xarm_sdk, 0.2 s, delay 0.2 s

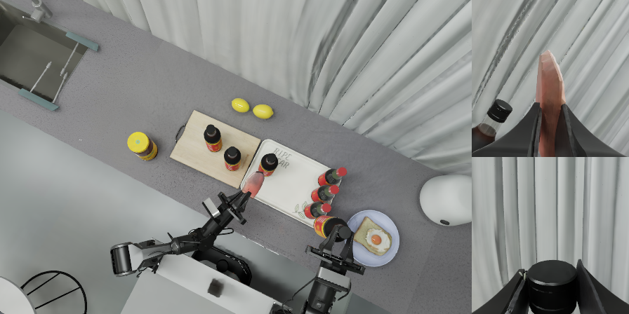R 335 -226 562, 98 8 16, 8 -100 0, 30. L 352 38 305, 93 -30 23, -38 -77 52, 10. Camera 228 19 1418, 19 9 -98, 43 -90 0
right.set_servo_cartesian([334.5, -225.5, 562.4, 1.0, -80.8, -176.5])
right.set_gripper_position(260)
left.set_servo_cartesian([351.7, 38.2, 305.2, 65.5, -55.4, 92.7])
left.set_gripper_position(86)

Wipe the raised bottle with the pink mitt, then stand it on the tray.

right.set_servo_cartesian([334.7, -225.4, 562.2, 1.1, -80.8, -176.6])
right.set_gripper_position(0)
left.set_servo_cartesian([349.7, -30.5, 297.8, 50.6, -68.0, 105.0])
left.set_gripper_position(0)
